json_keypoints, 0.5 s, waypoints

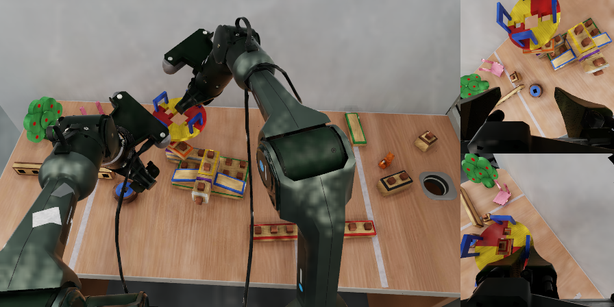R 434 72 145, 28 39 -88, 82 -57 1, 6. L 273 188 143, 46 6 -89, -53 -78 -33, 99. Camera -112 -31 712, 58 3 -81, 6 -100 0
{"right": {"points": [399.9, 24.8, 249.8, 423.1, 79.3, 144.6, 444.3, 64.5, 144.8]}, "left": {"points": [217.9, 180.1, 249.1, 241.2, 141.0, 123.1, 304.3, 234.2, 162.1]}}

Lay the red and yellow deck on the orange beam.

{"right": {"points": [396.8, 28.8, 248.8, 422.3, 83.6, 144.7, 438.8, 72.2, 144.6]}, "left": {"points": [217.9, 180.1, 249.1, 240.9, 140.7, 122.9, 304.6, 234.3, 162.3]}}
